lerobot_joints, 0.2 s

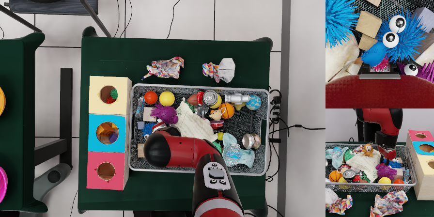R joints -10 -23 -4 99 -7 10 -22, 566 10 44, 6 -12 -99, 89 45 0, 33. Camera 675 33 1031, -1 -1 -100, -3 -100 1
{"j1.pos": -10.3, "j2.pos": -22.7, "j3.pos": -3.5, "j4.pos": 98.6, "j5.pos": -6.8, "j6.pos": 9.5, "j7.pos": -21.7, "grip.pos": 70}

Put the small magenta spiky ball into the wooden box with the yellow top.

{"j1.pos": -10.4, "j2.pos": -22.2, "j3.pos": -3.6, "j4.pos": 98.3, "j5.pos": -6.8, "j6.pos": 9.2, "j7.pos": -21.7, "grip.pos": 72}
